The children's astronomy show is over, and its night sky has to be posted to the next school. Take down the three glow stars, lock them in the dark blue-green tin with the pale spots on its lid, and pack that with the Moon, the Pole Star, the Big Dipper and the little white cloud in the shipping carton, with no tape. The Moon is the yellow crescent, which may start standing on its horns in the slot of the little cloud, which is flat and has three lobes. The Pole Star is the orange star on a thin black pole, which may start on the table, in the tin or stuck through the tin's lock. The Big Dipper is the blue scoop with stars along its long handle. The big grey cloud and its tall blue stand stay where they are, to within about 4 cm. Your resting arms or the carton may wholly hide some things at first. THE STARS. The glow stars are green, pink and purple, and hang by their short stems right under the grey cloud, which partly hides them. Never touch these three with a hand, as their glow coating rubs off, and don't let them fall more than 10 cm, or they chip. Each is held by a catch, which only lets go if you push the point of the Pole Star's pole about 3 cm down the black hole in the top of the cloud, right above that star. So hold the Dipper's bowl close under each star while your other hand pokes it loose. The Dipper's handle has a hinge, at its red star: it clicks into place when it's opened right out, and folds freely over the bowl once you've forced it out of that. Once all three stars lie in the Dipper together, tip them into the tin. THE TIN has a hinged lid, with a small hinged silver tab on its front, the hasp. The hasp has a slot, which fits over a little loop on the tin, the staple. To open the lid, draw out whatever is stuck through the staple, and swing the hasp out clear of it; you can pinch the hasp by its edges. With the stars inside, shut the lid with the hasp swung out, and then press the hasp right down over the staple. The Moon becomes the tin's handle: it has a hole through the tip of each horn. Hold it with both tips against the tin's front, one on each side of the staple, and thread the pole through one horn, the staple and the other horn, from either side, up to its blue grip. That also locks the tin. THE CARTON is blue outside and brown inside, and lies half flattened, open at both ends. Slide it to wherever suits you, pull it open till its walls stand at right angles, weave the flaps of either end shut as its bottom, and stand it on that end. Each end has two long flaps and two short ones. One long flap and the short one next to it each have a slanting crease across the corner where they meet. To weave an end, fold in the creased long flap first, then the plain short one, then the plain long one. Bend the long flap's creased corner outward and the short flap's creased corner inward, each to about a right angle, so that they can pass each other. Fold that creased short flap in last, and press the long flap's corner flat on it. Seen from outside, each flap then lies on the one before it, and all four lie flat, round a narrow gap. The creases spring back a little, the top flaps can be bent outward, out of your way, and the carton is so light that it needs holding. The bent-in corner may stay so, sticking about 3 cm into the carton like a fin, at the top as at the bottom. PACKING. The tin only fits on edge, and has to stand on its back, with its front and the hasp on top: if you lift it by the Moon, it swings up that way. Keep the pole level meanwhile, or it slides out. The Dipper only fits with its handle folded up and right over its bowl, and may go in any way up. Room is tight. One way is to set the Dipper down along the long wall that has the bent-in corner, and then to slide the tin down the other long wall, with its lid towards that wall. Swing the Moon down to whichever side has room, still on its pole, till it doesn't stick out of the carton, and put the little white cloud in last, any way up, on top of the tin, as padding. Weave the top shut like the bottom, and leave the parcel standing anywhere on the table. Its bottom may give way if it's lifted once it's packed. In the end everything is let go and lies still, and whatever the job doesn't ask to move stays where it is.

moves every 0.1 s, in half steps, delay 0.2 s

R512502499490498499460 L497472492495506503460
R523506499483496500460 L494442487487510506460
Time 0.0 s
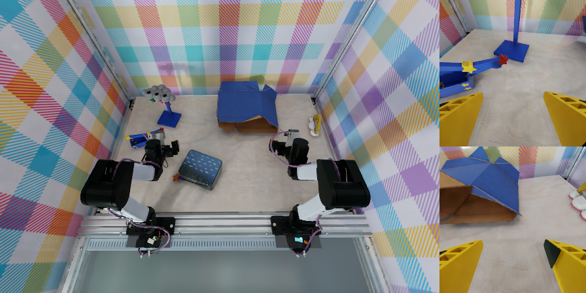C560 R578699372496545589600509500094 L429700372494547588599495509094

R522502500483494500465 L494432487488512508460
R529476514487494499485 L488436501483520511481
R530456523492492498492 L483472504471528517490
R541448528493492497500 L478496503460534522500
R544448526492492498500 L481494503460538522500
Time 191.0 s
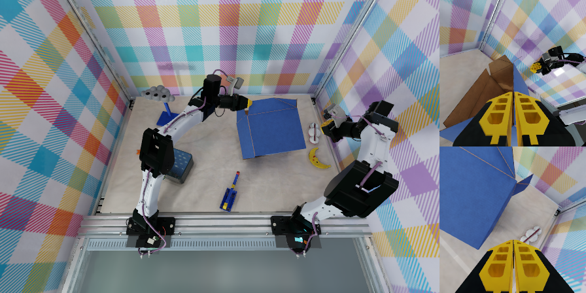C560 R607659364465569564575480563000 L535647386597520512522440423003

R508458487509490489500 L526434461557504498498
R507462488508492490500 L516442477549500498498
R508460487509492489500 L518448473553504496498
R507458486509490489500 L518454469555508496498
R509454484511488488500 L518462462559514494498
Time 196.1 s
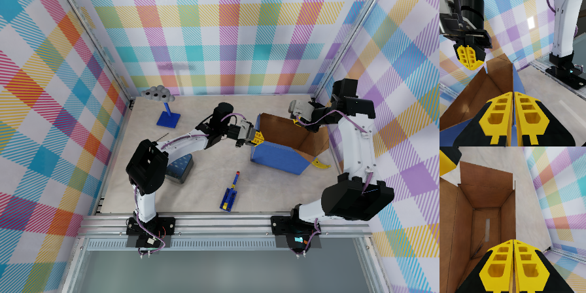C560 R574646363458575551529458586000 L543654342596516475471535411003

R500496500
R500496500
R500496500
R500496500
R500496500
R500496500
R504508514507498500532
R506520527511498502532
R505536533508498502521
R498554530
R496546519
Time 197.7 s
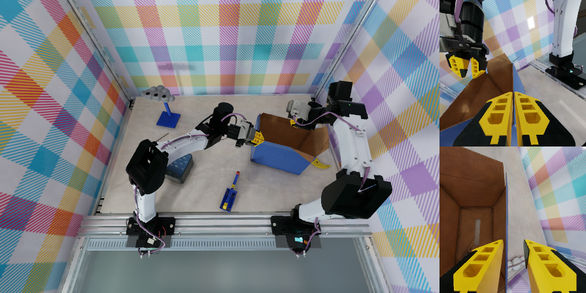C560 R574651370459572556528452583031 L542654342596516475471535411003

R488542503493500504500
R488540503491500504500
R488542501491500504500
R488540501491500504500
R493536497491500504500
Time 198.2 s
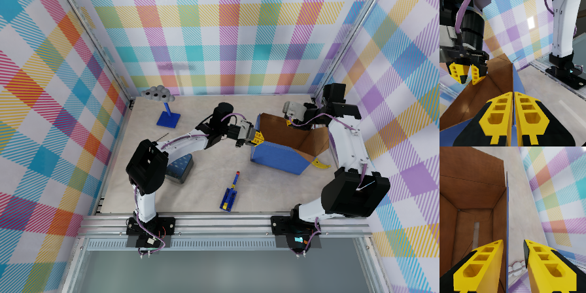C560 R572654372457571556528452583031 L542654342596516475471535411003

R495532496491500501500
R497530495491502501500
R497528495492502503500
R498528494492502503500
R498528494491502501500
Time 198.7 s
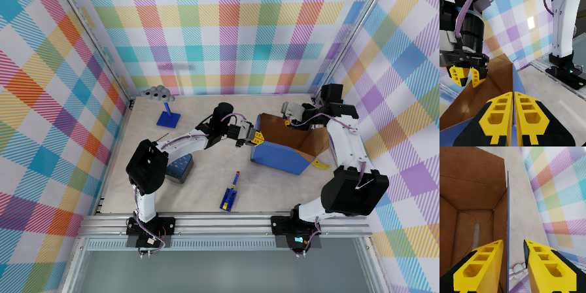C560 R571656373457572555528453584031 L542654342596516475471535411003

R498524494493500500500
R498514497
R501508497
R500504500
R500502500
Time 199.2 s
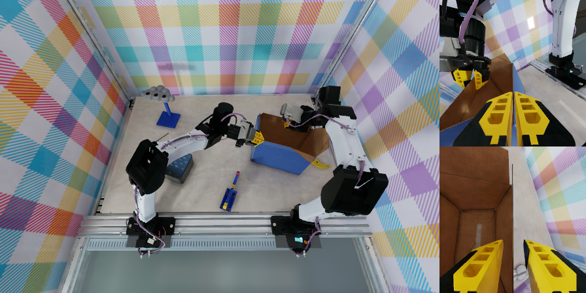C560 R571659372457573553529455585031 L542654342596516475471535411003

R500502500500500500468
R500500500500500500468
R500500500500500500488
hold
hold
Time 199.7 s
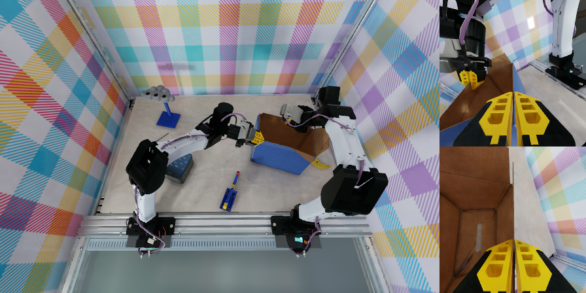C560 R571659372457573553529456585002 L542654342596516475471535411003

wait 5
R499502496494500502498 L496504498511504488498
R498506494487500502498 L491506497521508474498
R498506494483500504498 L486510493531514464498
R498506494479500505498 L484510491535516459498
R498506494477500506498 L483512492540518459498
R499508491476500507498 L484516491543520457498
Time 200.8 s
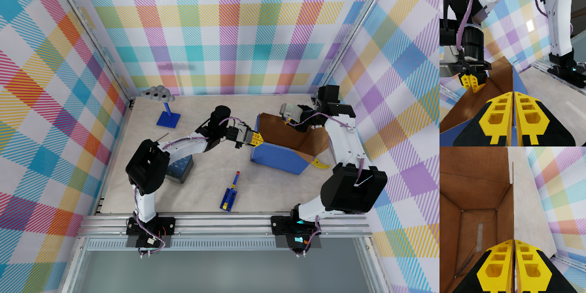C560 R571659373457575550529459586003 L541654341596508474474546415003

R497508488476500507498 L485522488549520458498
R497508485474500508498 L482526488554518462498
R497508485474500508498 L479532487557514467498
R496508483472498509498 L479534487559510470498
R498508482472498509498 L479538490561508473498
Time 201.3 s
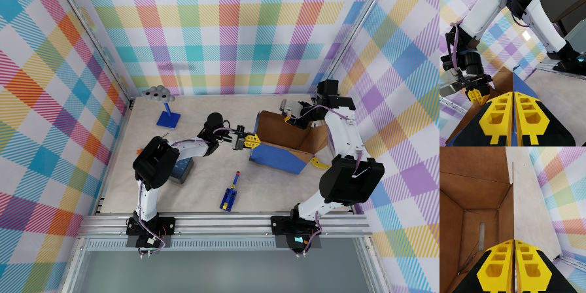C560 R571659375456578545530466589002 L539656340594494466479570432003

R497508481472498509498 L482538491561506476498
R495508479472498509498 L482540491564504476498
R496510476472496509498 L482544491565504478498
R496508476471496510498 L483544492565504478498
R498508475471496510498 L483544492564504481498
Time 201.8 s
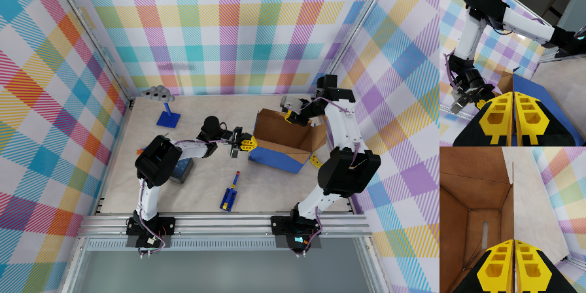C560 R571658376454580539532474591002 L536658339593494463488588455003

R495510472475496510498 L487538494548506485498
R495508467477496508498 L488536493544506487498
R496508469477496508498 L487534494544506487498
R496506469476494507498 L487534494544506487498
R498506472476494507498 L487534494544506487498
